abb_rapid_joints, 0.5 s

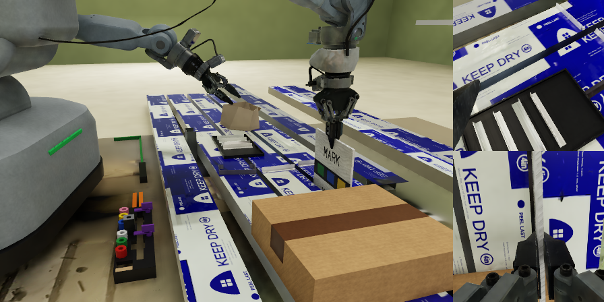R joints 9 90 -67 35 3 -21 -66, 616 -3 202, 6 2 -100, 97 25 6, 5. L joints 93 -64 -46 -107 -17 25 23, 417 338 228, 78 -20 -59, -25 -97 0, 101. Camera 379 -722 448, 1 94 -34, 100 -1 0
T_ROB_R: MoveAbsJ [9.2,89.9,-67.1,35.2,3.4,-20.8,-65.6], vmax, fine, tool0;
T_ROB_R: g_MoveTo 5.0;
T_ROB_L: MoveAbsJ [93.2,-64.2,-46.0,-106.9,-16.6,24.7,22.8], vmax, fine, tool0;
T_ROB_L: g_MoveTo 101.4;

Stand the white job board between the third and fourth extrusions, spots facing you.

T_ROB_R: MoveAbsJ [7.7,90.1,-67.3,34.7,2.9,-20.9,-63.5], vmax, fine, tool0;
T_ROB_R: g_MoveTo 0.0;
